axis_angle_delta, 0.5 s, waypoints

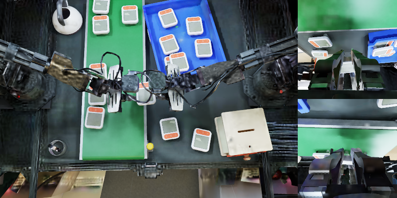R -75 -27 143, -2 60 -80, -100 -4 0, 11. L -72 55 130, 1 -63 -77, 100 -2 3, 10. Camera -304 11 989, 24 -1 -97, -2 -100 0

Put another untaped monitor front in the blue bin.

right position: 10.0 -9.7 -1.1; rotation: -0.65 -0.03 -0.76 5.7; gripper: 1.1
left position: 10.0 -11.1 1.2; rotation: -0.91 0.27 -0.31 6.9; gripper: 1.0
